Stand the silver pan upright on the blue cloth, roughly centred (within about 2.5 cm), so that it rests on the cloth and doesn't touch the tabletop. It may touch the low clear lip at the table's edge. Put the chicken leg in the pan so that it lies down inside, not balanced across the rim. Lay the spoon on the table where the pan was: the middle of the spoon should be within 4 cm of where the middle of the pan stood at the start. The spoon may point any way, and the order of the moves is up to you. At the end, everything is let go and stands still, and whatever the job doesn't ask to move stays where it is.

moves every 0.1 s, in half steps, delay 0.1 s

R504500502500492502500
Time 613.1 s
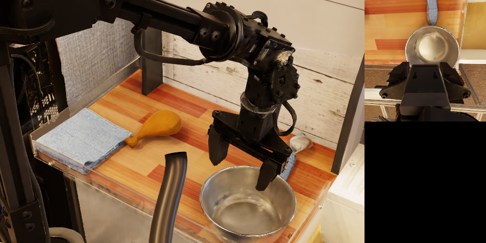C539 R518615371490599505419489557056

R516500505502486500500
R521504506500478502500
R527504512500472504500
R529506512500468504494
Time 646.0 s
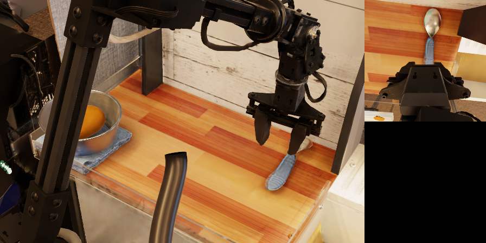C539 R534624392498600500411498545036

R509518489
R509518491
R507518491500502498500
R507518489
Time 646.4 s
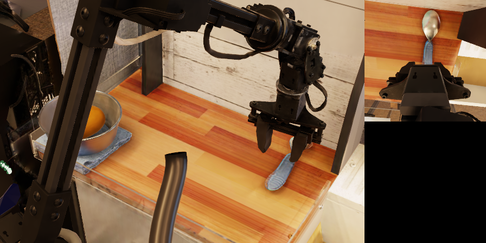C539 R534627393499600501411499545036

R507516489
R509510491
R509504491
R507502491
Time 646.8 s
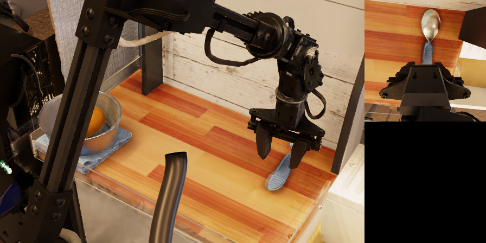C539 R534629392499600500411499546036

R507502491
R507502491
R506500494
R504500496
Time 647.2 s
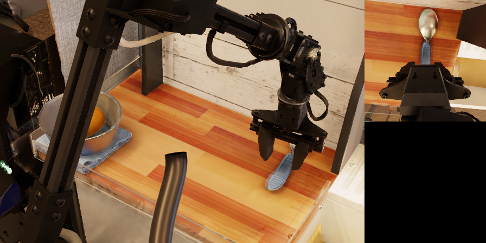C539 R535629391499600500411499546036

hold
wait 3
R500520502
R500540500
R496546498
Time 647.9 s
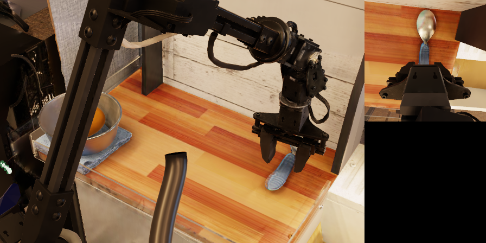C539 R535634391500600501411500546036

R496540498
R498522500500500500464
R498508500500500500464
R496504500500500500478
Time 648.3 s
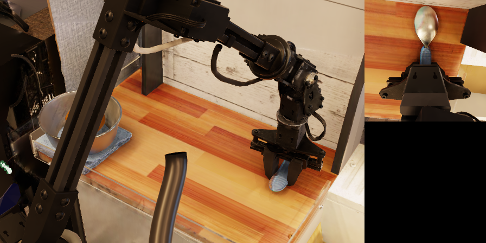C539 R536637392500600501411500546022

R496504498498500500479
R496506500498500502479
R498506500
R483498491
R471492486
R460480481
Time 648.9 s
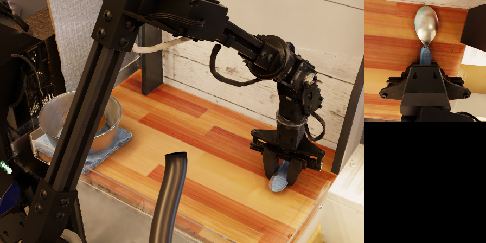C539 R534637390500600501411500546022

R463466483
R473448490
R484430501
R493448509
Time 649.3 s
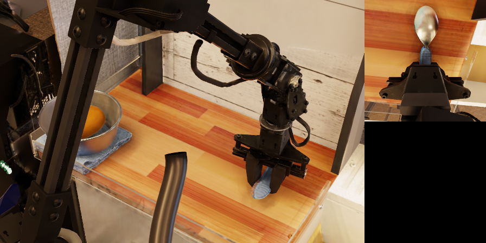C539 R528630386498600499411499546022

R497474508
R496488506
R497488508
R497488508
R497488508
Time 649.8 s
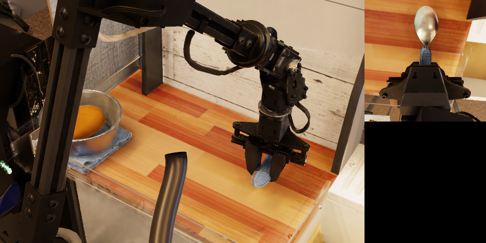C539 R528629386499600499411499546022

R498490506
R500494504
R500496502
hold
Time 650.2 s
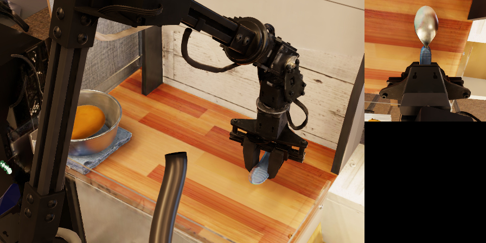C539 R528628386499600499412499547022

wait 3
R495502492500508500490
R491504487500516500490
R486506477502522500490
R482510469502530500490
R483508465500534498490
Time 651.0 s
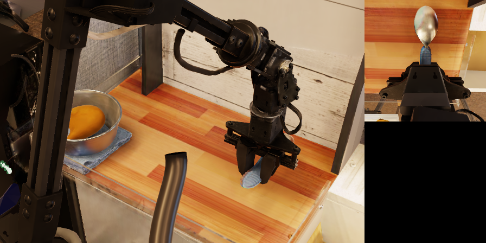C539 R523629382498600499421499561022

R483508463500534498490
R483508463502534498490
R485510461502536498490
R485514465500534500490
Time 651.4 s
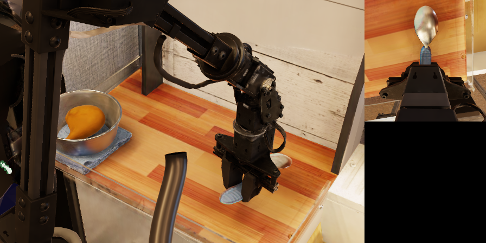C539 R519631377499600499436500577022

R487516467500528500490
R494514474500522498490
R499514484502514500490
R501516490502508500490
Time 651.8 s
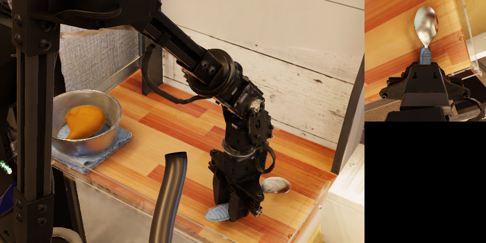C539 R517634372499600499448500585022

R501518490
R501520492
R501520492500506500490
R501522490498506500490
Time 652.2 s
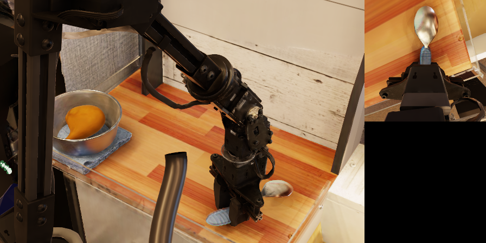C539 R517635372500600500449500586022

R501518490
R499512492
R502508494
R504506496
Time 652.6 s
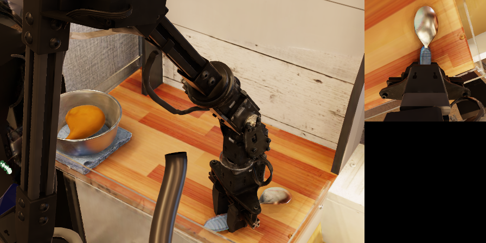C539 R517637372500600500451500587023

R502506494
R504506494
R504506496
R502506496
R502504496
R502504498
R502504496
R502502498
R500504498
R502504498
R502502498
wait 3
R502502498500502500516
R500504496500502502516
R500502498500502500513
R496502504
R494504504
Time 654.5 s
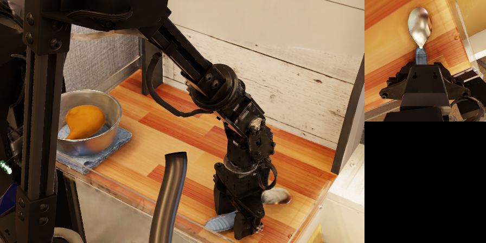C539 R518637371500600500453500588036

R494504504
R494502504
R494486504
R494470504
R496440504
R498418506
R503406512
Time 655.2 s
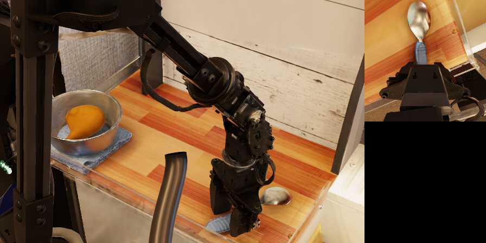C539 R516630369497600497453501588037

R509400515504498496500
R509412513504498498509
R507426511504496498509
R503456508504496498505
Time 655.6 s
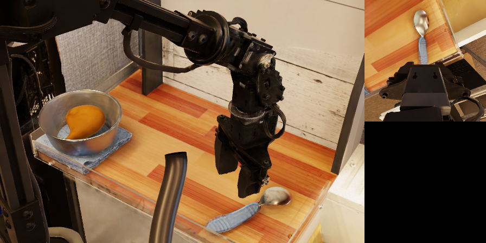C539 R518615371498600498453501588045

R500478506
R498486504
R498488504
R496488504
R496488504
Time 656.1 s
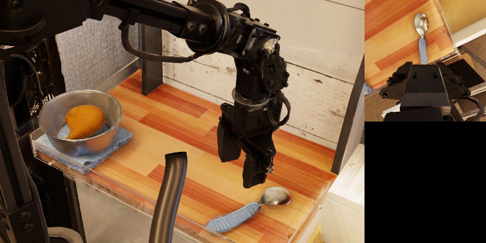C539 R518613371498600498453501588045

R498490502
R498494502
R498498502
hold
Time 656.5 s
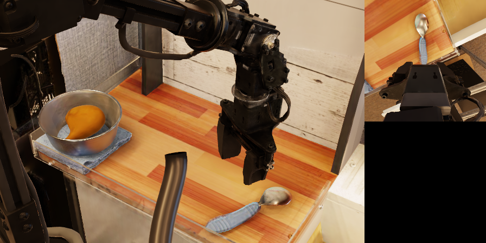C539 R518613371499600499453501588045

hold
hold
hold
hold
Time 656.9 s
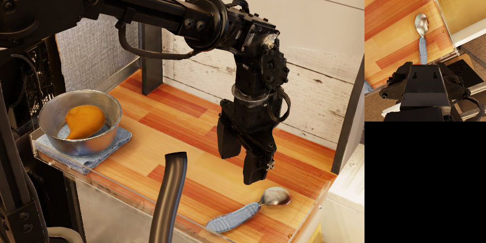C539 R518613371499600499453501588045

hold
hold
hold
hold
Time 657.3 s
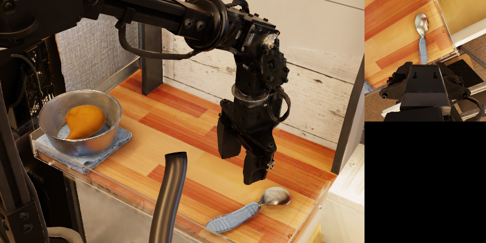C539 R518613371499600499452501588045

hold
hold
hold
hold
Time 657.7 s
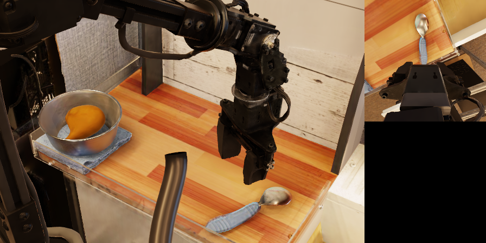C539 R518613371499600499452501588045

done
